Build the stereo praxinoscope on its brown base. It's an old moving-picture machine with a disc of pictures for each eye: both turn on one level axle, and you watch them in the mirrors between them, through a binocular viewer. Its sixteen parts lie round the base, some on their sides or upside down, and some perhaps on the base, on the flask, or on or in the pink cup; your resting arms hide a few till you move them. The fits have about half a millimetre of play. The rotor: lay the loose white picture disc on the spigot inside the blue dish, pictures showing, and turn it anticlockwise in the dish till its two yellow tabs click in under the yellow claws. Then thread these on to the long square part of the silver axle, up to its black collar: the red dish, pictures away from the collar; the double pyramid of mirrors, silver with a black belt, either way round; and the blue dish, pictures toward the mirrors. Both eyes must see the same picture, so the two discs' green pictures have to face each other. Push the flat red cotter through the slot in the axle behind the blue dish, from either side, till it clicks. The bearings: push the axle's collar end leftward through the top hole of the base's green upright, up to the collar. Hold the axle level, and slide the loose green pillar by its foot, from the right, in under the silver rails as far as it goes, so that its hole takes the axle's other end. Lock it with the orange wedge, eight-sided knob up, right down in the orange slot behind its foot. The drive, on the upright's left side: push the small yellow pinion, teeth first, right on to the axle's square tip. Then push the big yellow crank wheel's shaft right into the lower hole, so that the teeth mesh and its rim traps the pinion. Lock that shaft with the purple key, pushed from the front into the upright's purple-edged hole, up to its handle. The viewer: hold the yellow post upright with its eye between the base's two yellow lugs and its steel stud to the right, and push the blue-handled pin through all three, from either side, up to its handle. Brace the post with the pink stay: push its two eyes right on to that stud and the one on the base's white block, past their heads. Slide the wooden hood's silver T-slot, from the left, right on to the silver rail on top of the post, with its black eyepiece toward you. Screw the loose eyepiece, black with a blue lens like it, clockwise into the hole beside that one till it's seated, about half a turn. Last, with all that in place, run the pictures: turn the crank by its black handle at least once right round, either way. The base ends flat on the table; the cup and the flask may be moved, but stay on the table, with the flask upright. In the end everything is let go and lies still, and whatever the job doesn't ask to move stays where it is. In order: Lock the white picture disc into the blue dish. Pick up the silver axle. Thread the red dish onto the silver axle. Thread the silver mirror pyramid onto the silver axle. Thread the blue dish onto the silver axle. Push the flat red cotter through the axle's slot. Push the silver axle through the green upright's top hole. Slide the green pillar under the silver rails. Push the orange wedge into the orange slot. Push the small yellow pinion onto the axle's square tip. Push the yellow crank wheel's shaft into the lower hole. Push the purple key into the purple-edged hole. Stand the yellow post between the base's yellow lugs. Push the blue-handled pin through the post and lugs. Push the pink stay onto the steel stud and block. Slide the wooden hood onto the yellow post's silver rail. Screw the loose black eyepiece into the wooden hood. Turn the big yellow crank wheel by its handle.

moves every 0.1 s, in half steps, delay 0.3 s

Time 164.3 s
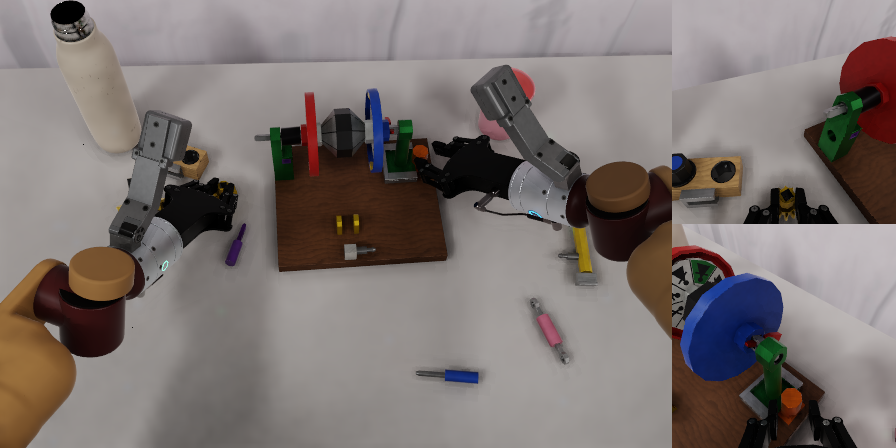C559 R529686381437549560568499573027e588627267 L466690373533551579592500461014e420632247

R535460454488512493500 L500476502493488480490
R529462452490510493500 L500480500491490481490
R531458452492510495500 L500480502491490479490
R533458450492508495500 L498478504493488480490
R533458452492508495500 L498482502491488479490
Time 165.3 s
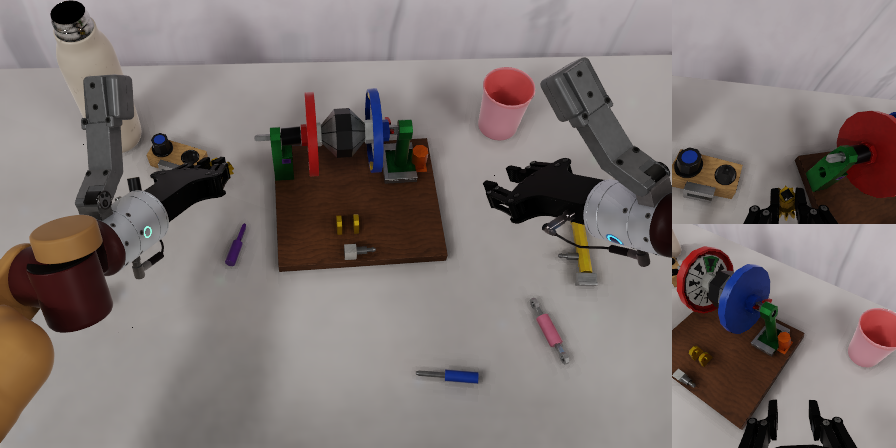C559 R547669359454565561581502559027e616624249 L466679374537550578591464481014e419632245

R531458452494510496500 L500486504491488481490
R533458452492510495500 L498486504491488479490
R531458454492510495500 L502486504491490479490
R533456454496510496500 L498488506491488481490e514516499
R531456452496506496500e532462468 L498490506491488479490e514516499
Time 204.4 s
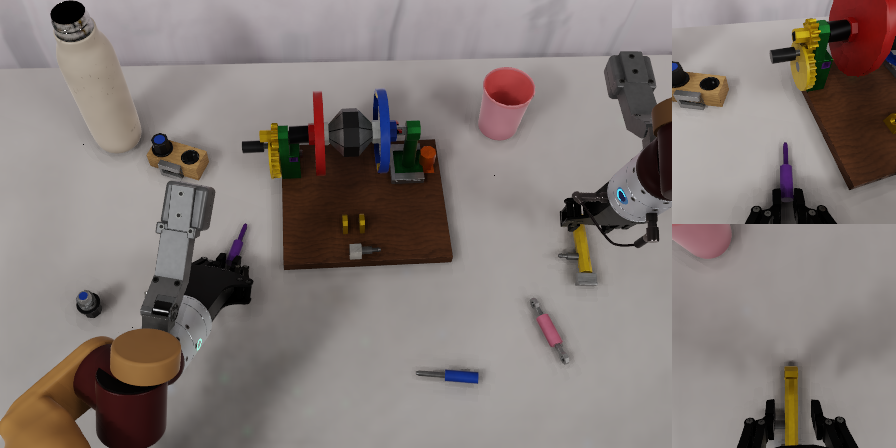C559 R575688357501596529600500495032e605608267 L470694348518562577597500478011e413635234

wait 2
L502490500
L500478500
L500468502
L500466504
L524460508506490500490
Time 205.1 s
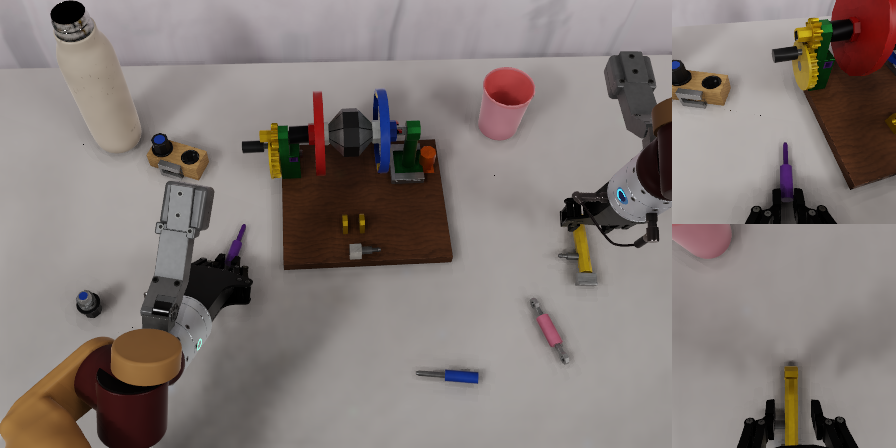C559 R575688357501596529600500495032e605608267 L470693348517562576598499478011e413636234

L545452511512478501490
L573464513512480497490
L569482517510484497490
L551492516506488498490
L537498521506488500490
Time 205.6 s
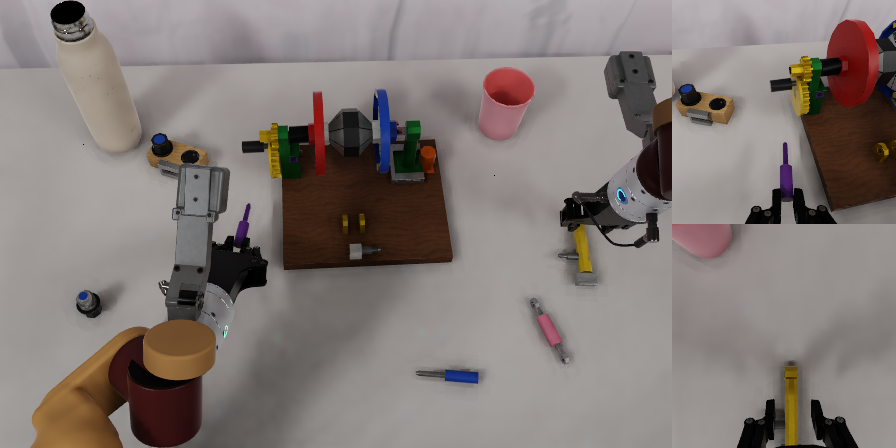C559 R575688357501596529600500495032e605608267 L477684350507557582600501491011e418638237

L526496528508488501490
L522500524506490500490
L517498521506490500490e539516511
L515498517504492500490e534514506
L505500508
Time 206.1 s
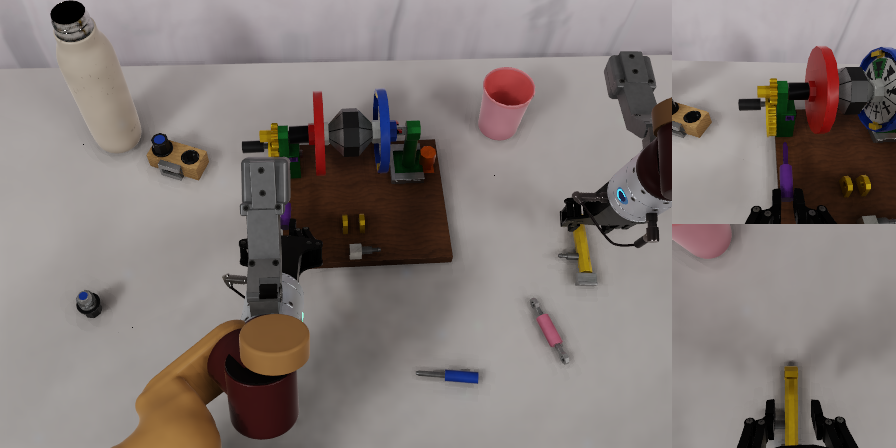C559 R575688357501596529600500495032e605608267 L487683356498552585600500502011e431644243

L499498510
L497496516
L499494518
L497494518
L497496514
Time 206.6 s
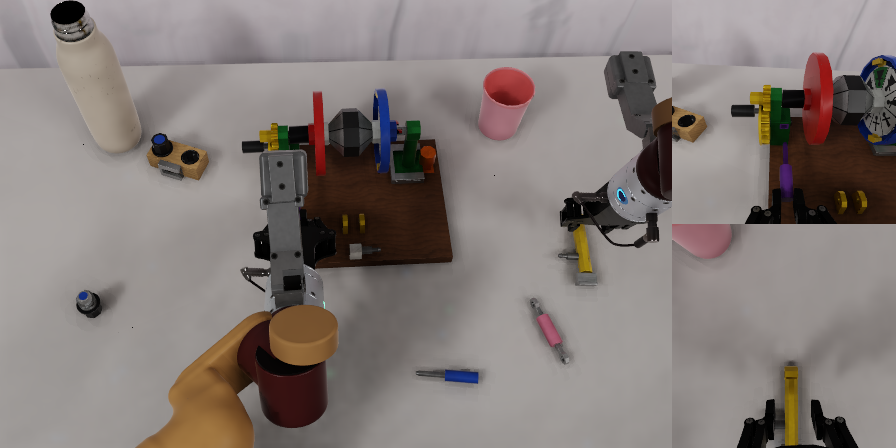C559 R575688357501596529600500495032e605608267 L489684359496551586600500505011e436646245

L497496508
L500496504
L500494504
L500496502
L500496502
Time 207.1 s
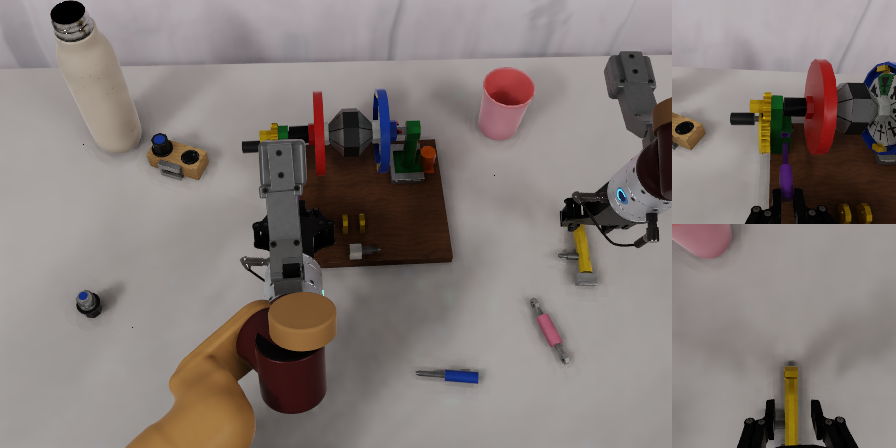C559 R575688357501596529600500495032e605608267 L489684361495551586600500505011e437645246

L500496502
L500496502
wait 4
L500498502
L500498504
L500500506
L500502506
L500500506
L499500508
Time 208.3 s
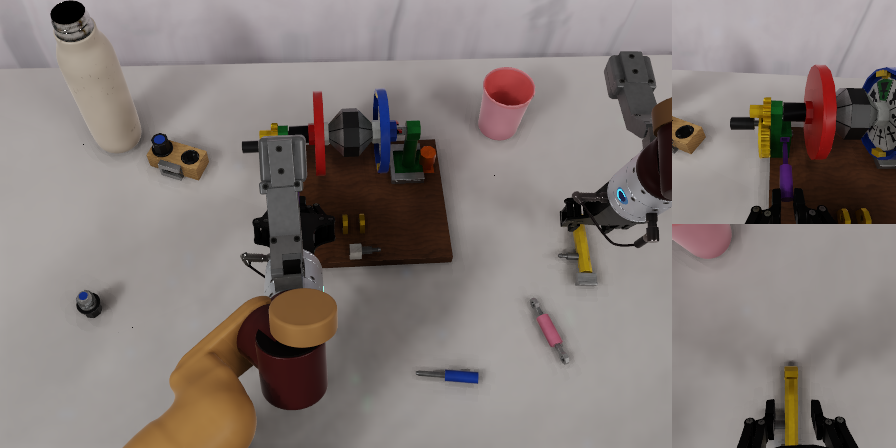C559 R575688357501596529600500495032e605608267 L489683362495550586600500505011e438645247

L499500508
L500502506
L499500508
L499500508
L500498504
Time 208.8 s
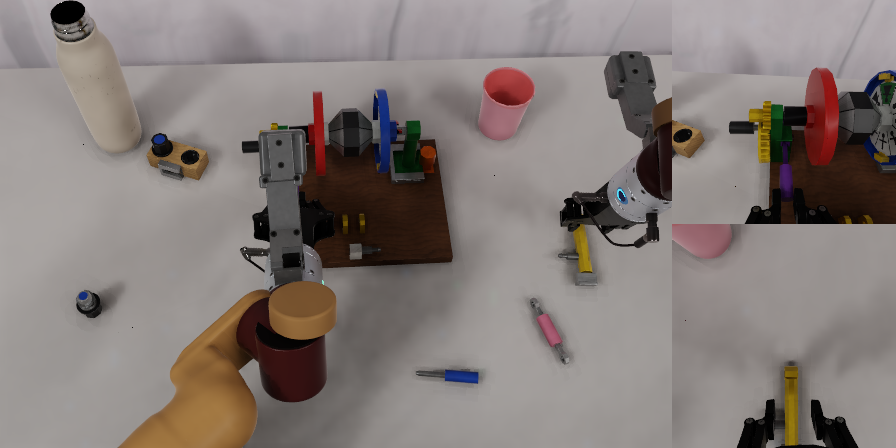C559 R575688357501596529600500495032e605608267 L489683364495551586600500505011e439645248

hold
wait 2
L500498506502500498490
L499498508
L499498514
L499498518
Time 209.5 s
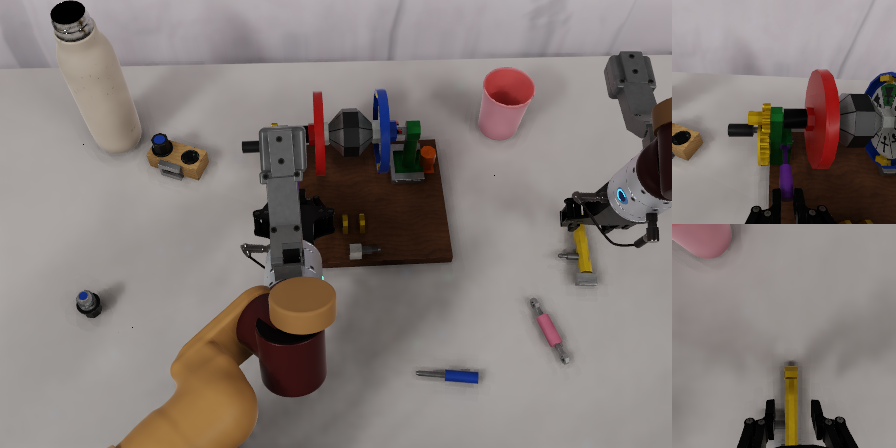C559 R575688357501596529600500495032e605608267 L489683365496551586600500505011e439644248

L499498514
L499498512
L499498514
L499498514
L499498512
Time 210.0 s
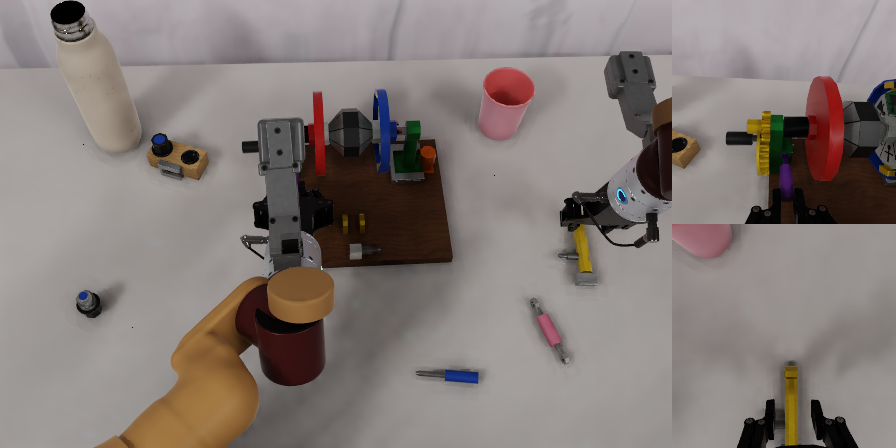C559 R575688357501596529600500495032e605608267 L488683368496550586600500505011e440643250

L499498510
L499498508
L499498508
L500498504
hold
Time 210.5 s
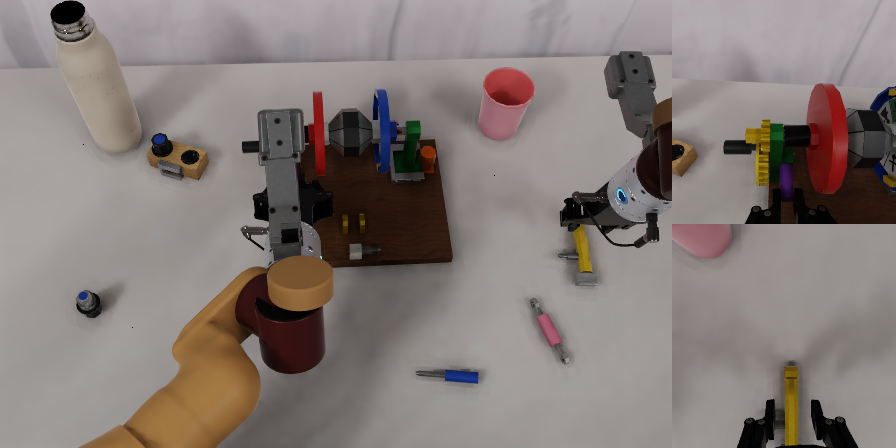C559 R575688357501596529600500495032e605608267 L488683370496550586600500505011e442643251

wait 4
R500512504 L498498502502500498514
R500522506 L498498502502500498509
R502526504 L498500500500500500505
R502518500 L502504498
R502514500 L502504498
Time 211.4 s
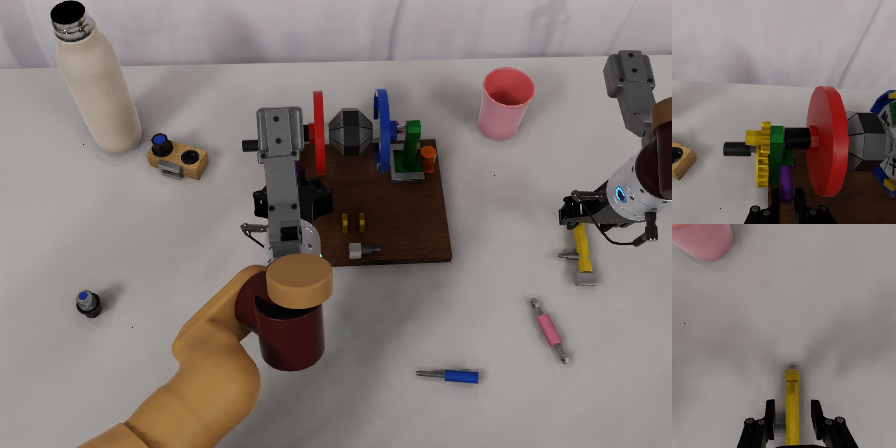C559 R575689358501596529600500495032e604608268 L488683371496549587600499505016e442643251

R502516500 L502504498
R502518500 L502504498
R500516500
R500516500500500500489
R500516500500500500489
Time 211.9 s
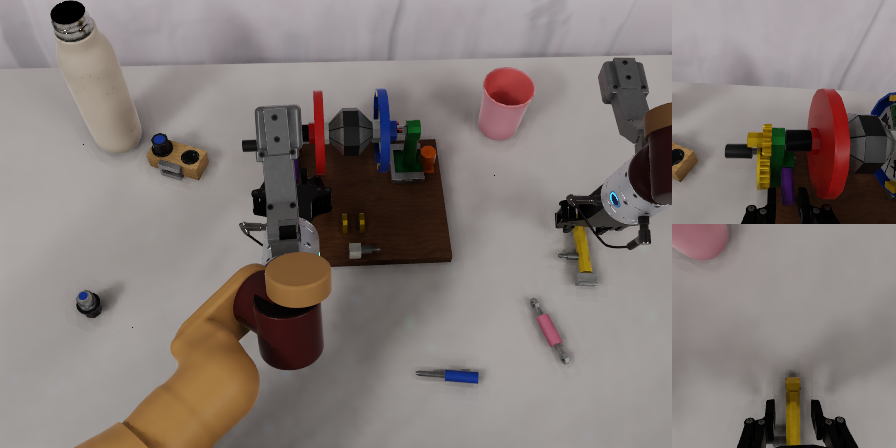C559 R575693359501596529600500495032e602610269 L488683371496549587600499505019e442643251

R502512498498500500472
R502506498498500500478
R502504498500500500488
R502504498500500500488
R502504496500500500488
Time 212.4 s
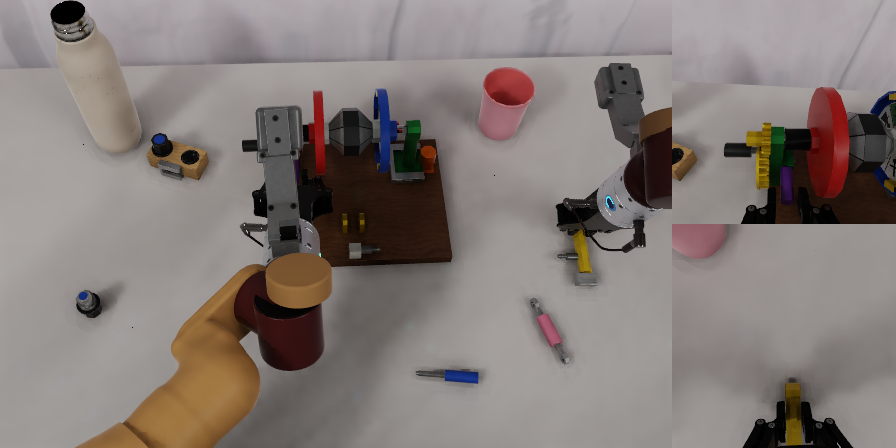C559 R575695359501596529600501495013e601610269 L488683371496550587600499505019e442643251

R502504496
R502504498e498492504
R502504498e498492504
R502504498
R502504498
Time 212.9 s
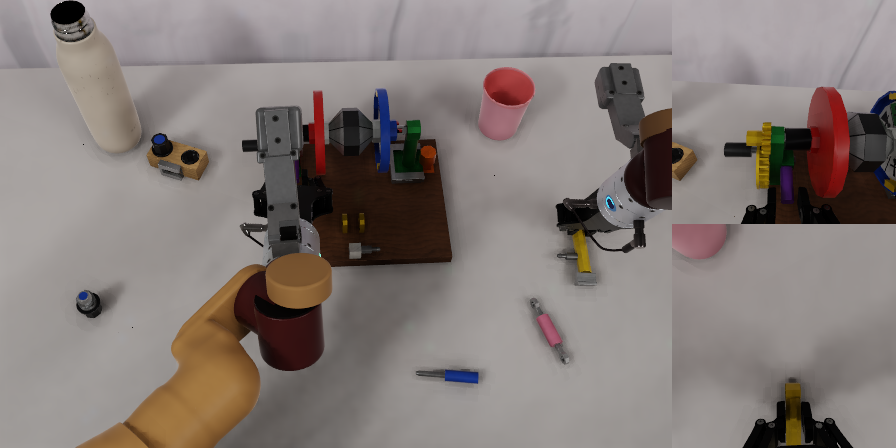C559 R575695359500596530600501495013e601610269 L488683371496550587600499505019e442643251

R502504498
R502504498
R502504496
R502504496
R502504498
R502504498
R502504496
R502504496
R502492496 L501492488
R502482496 L500486478
R500472502 L500482474
R498464506 L502480474
R495448522508514505490 L506476474509498489508
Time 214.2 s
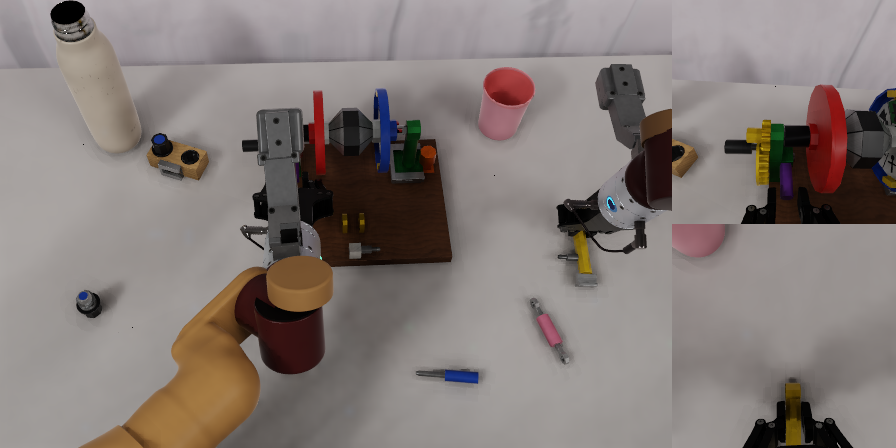C559 R575694358501596528600501495013e602609269 L488682369496550587600499505019e440643250

R493436538515526509490 L506472474520494477508
R483428543519530513490 L508470472522494473505
R479428539519530515490 L516466473520496471500
R471428538519528515490 L520456477520498471500
R469426536517528515490 L522452477520498471500
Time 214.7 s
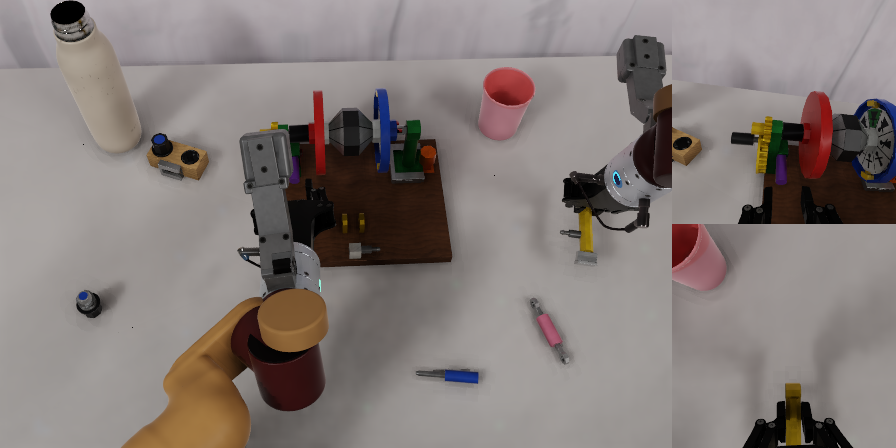C559 R574683364501593536598506479013e603607269 L490676362499541591599485507026e437647244

R461426535517528517490e488518501 L523446480520498471500
R454426535519528519490e484524503 L527444482520500471500
R446436526516526523490 L529442486520500471500e516522477
R448436525517526521490 L531440486518500471500e522522477
R446436524517526521490 L531442488518502469500
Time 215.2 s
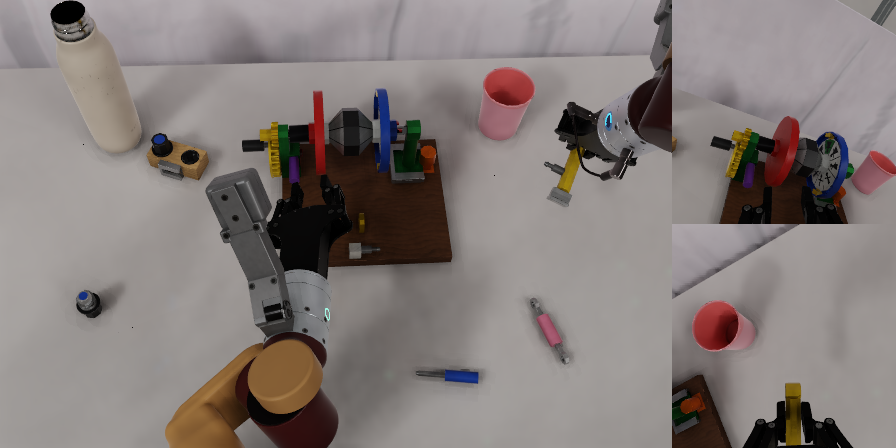C559 R567665373501587550586525456013e602607269 L496664357506522597591459503026e436651237

R442436524517524521490 L531440492518504469500
R442438522517524521490e471516510 L528444496516504469500
R442436520518524523490e469518510 L528444500518504469500
R439448514516522525490 L526450504518506471500
R445452510516522523490 L522456507516508471500
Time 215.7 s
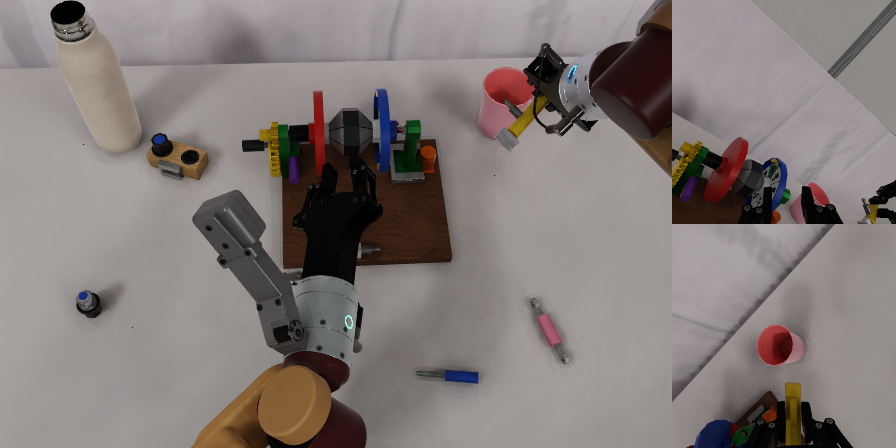C559 R555650379500578562567546442013e597610271 L505649354513503599576436492026e441655233

R445454508516522525490 L517462513516508471500
R445458506514520527490 L515466517516508471500
R448462502516520527490 L510476523514508471500
R450466501516520527490 L506482526514508473500
R452474495516518527490 L504486536509504485500
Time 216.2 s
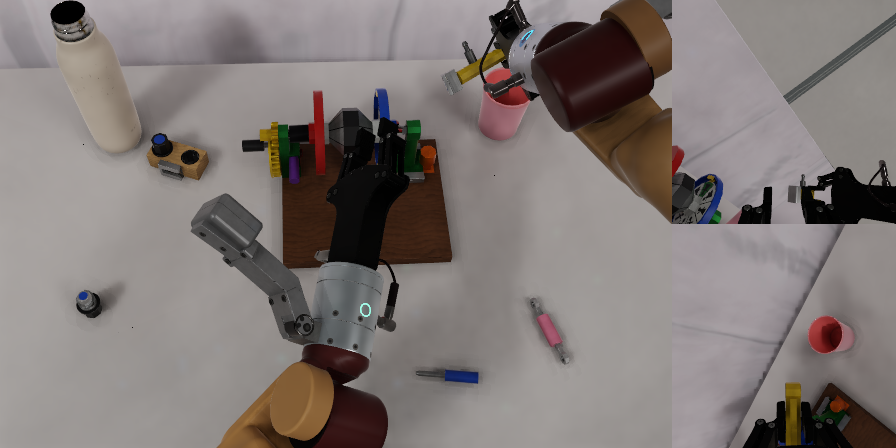C559 R541639382498568573541567438013e590613273 L512637356520483597554420475026e447657234

R454478493516518529490 L501488544
R461488489514516529490 L500488528
R465492486514516529490 L497494510
R473500480514516529490 L498498502
R475506478512512527490 L498496502
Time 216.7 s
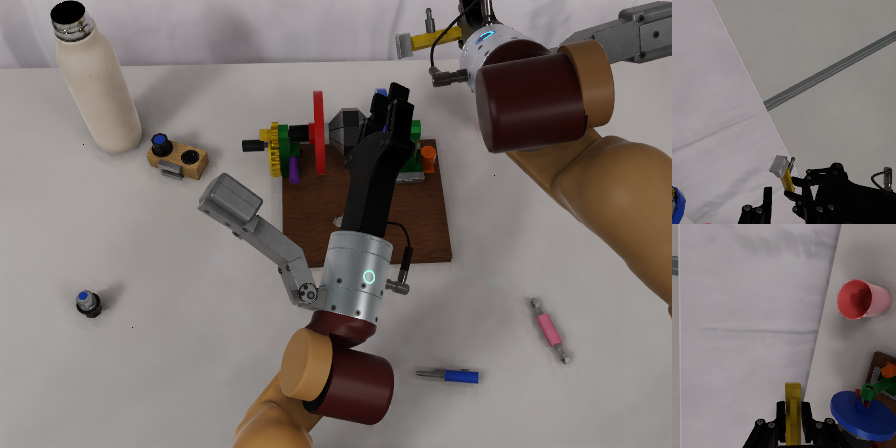C559 R532633381497557582514581443013e585619272 L514634363521475594543416468026e453656237

R485508485509508519490 L498496502e489492509
R493506487507506515490 L498496502e487492511
R497504488505506512490
R497506488505504512490
R495504490507504513490
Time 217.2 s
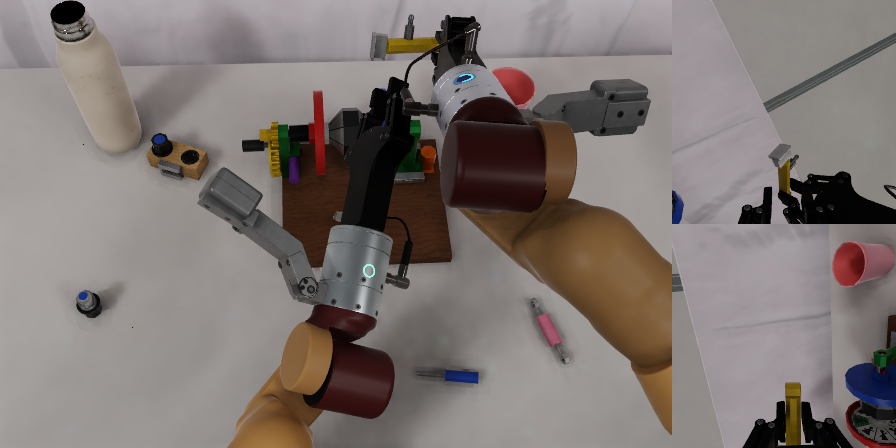C559 R526634377496547588489588453013e582629268 L514633364521474594543416468026e453656238

R497508488505506512490e484536477
R497506490503504510490e481534479
R496502494501502508490
Le492494505
R502494500 Le492496505
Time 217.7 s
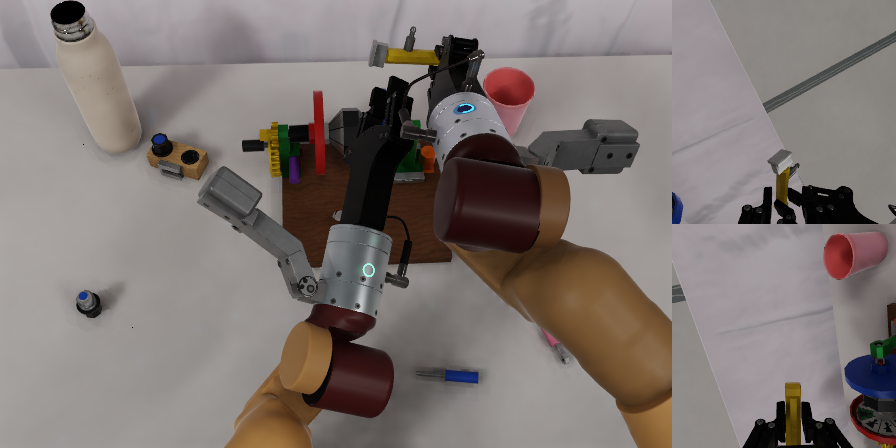C559 R526637374495543590479588457013e581636264 L514633364521474594543416468026e452655239

R502494502
R502494502
R500494500
R500496500
hold
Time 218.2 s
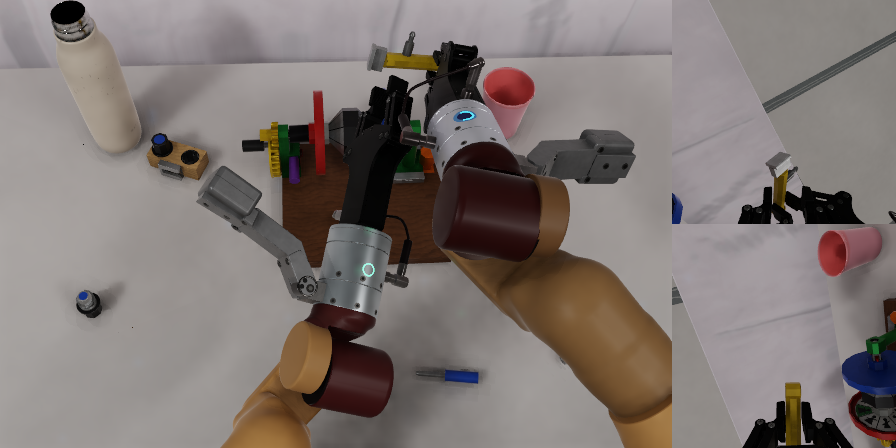C559 R526637374495542590477588458013e580638262 L514633364521474594543416468026e451654240

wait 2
L503498512
L504496522
L506494522498500502500
L503496514
L503496510
L503498512
L505496514
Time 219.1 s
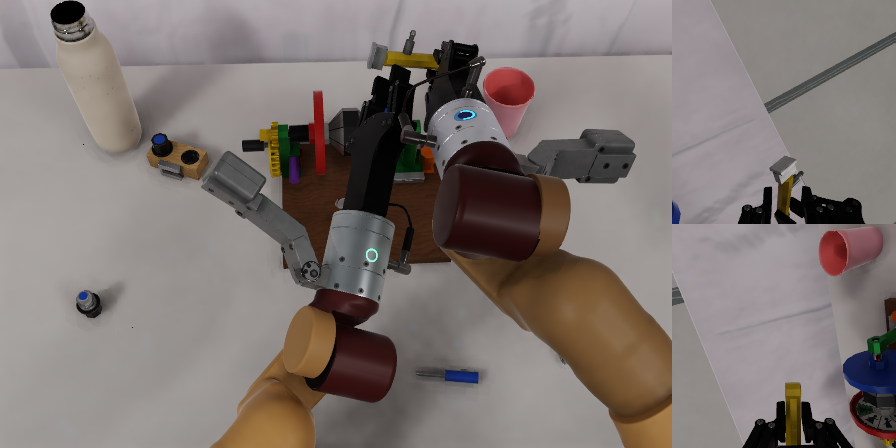C559 R526637374495542591477588458013e580638262 L515633367521475595544416469026e453653242

L503496512e497488516
L503496512e495486518
L505496512
L504498506500502500474
L502500502500502500474
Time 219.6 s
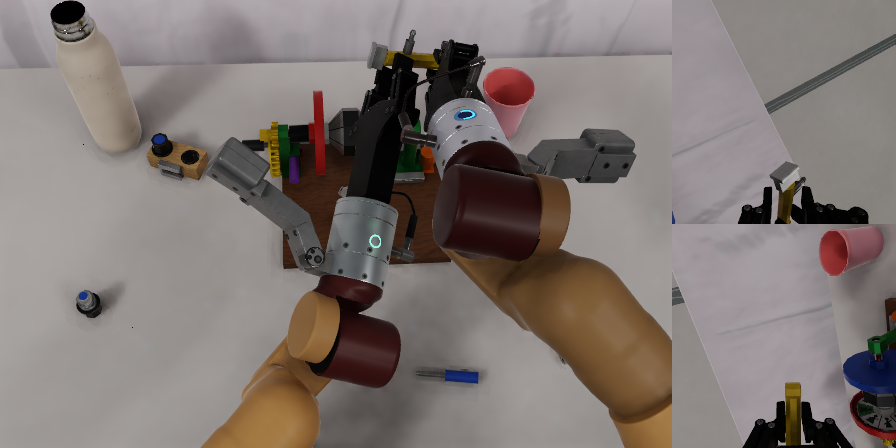C559 R526637374495542591477588458013e580638262 L516632371520476595544416469026e453651245

L500500500500500500486
L500500500500500500488
L500500500500500500488
L500500500500500500488
hold
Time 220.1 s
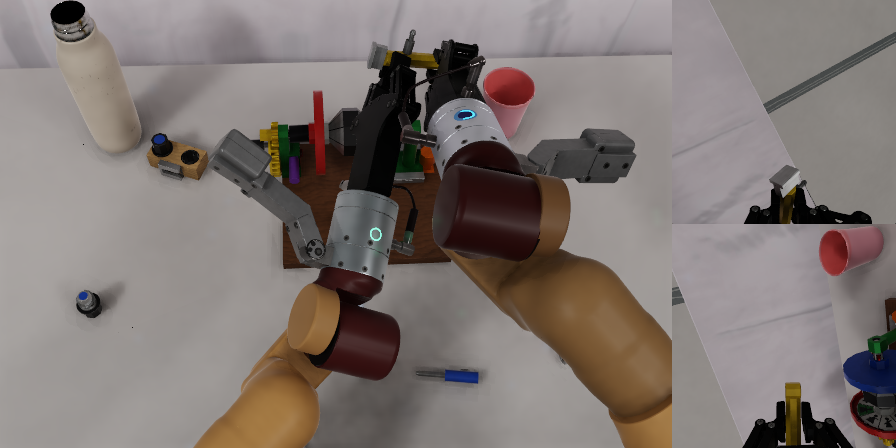C559 R526637374495542591477588458013e580638262 L516632371521476595544416469013e453650246

hold
hold
hold
R500500500500500500514
R500500500500500500511
R500500500500500500509
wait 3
R501492484
R502486468
R503486460
R501488458
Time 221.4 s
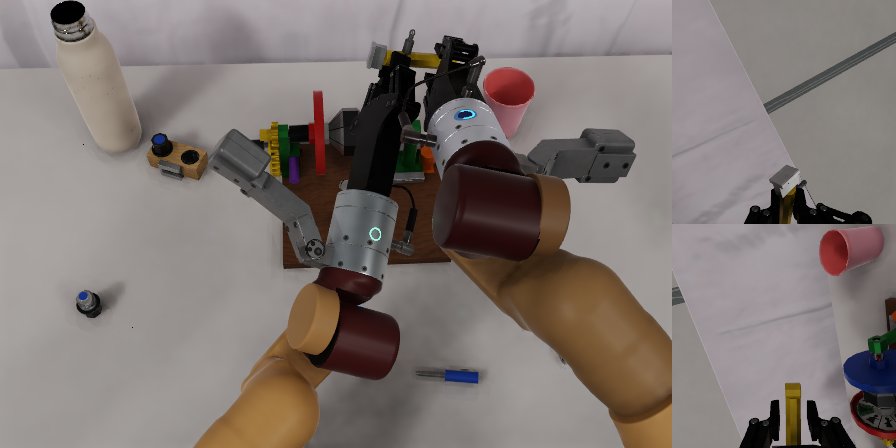C559 R526635373495542591476588458024e580638262 L516632371521476595544416469013e453650246

R501488458e503516484
R501488460e497520484
R498500474493490489506 L500502498497504514490e469486512
R499506490490482475506 L500506498492506530490e449476515
R506504496492480469500 L496502496494508536490
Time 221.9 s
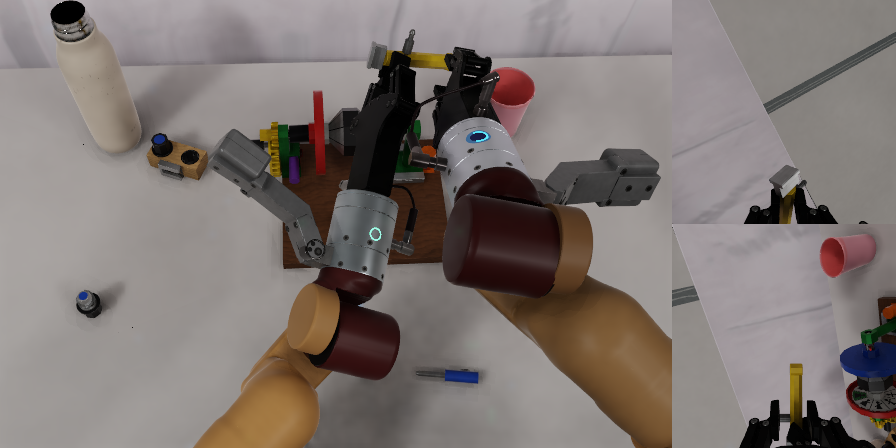C559 R526631363495542591477588458024e585637261 L516632371521476595544416469013e451649247

R504508494492478469500 L499504490496512534490
R505512490492478471500 L493514489496512532490
R505512488492478471500 L491518489496512532490
R507518486492478471500 L489524487496512534490
R507518486492478473500e540462507 L487526485496512534490
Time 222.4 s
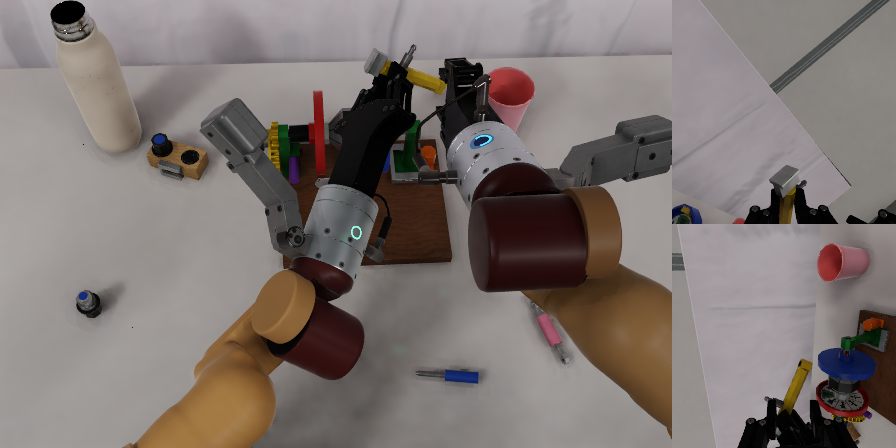C559 R526632360490551585508586450029e591632263 L515636370534490594564429470013e440645248

R507522482492476473500e542458505 L487530485496514532490
R511518485496474472500 L487530485498516532490
R509524481494474474500 L485534485500516532490
R509528479494476474500 L487536485500516532490e470484492
R510530477494474474500e534468496 L487538485498518532490
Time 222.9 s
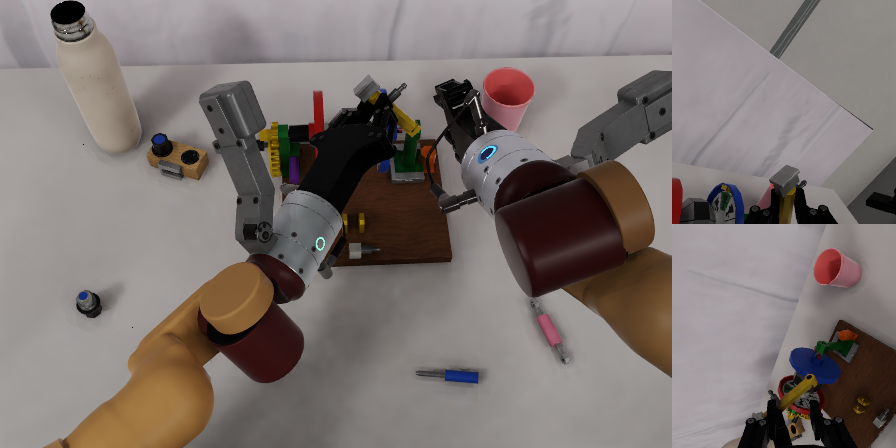C559 R527637357485559579536578449029e598625264 L512644367545505589577448464013e430639248

R510532475494472476500e536464494 L485536485498518530490
R516528477496474476500 L485536489500518530490
R512532473496474476500 L487538489500520528490
R510536473496472478500 L486538493502520528490
R510536471496470478500 L486538495502520530490
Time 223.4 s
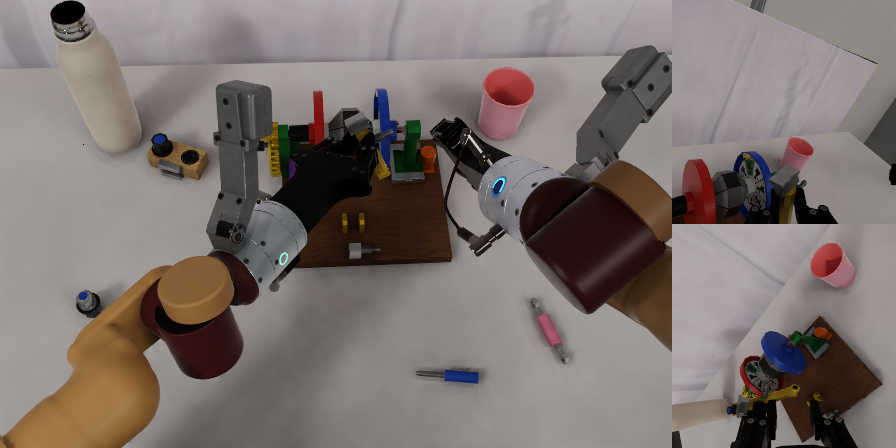C559 R528644350480568571567562460029e606619262 L509655362556522580582473450013e422633247

R512536471496470478500 L490536495502522528490
R512538471495470480500 L490532499502522526490
R512538471495472480500 L492534503501512516490
R512538469497470480500 L494532504
R510538469497468482500 L500522500
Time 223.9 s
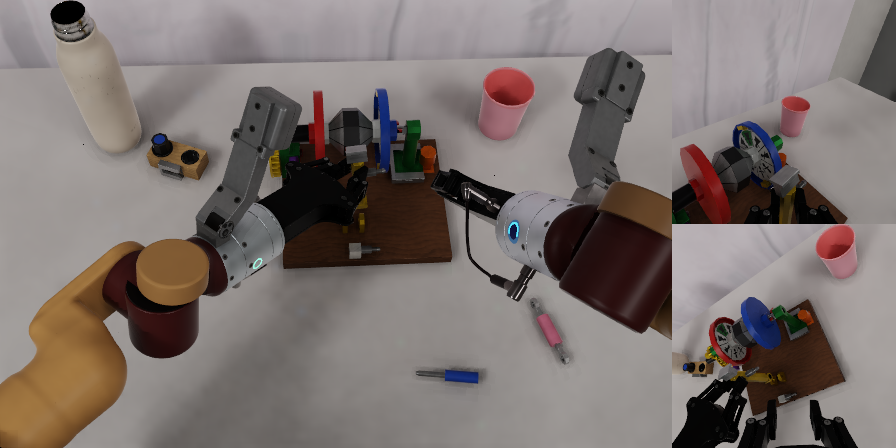C559 R530653343475574562587546480029e612616259 L507665360564537567574495433013e419628249

R514540469495470482500 L500508500
R514538469497470482500
R512538469499468482500
R512540469497468484500
R512538469497468484500
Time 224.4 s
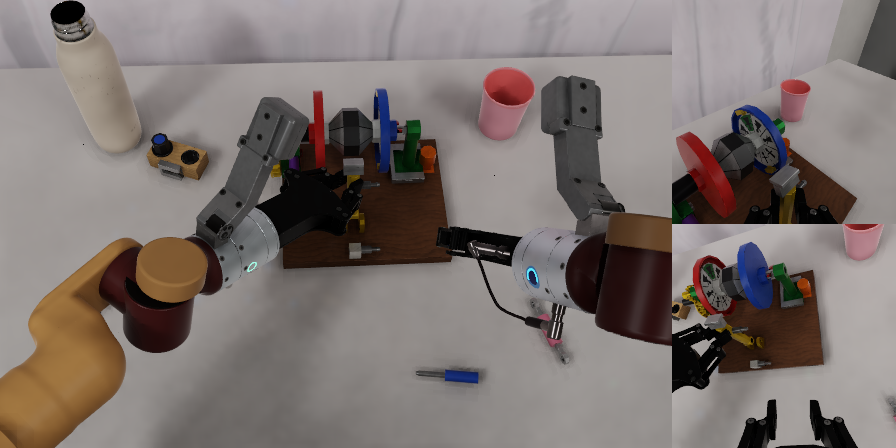C559 R532662335471580553595530506029e616614256 L507669360564538567573496432013e420627250

R514536471499468484500
R514536471499468486500
R512536471497468486500
R512536473497466486500
R512534475499466488500
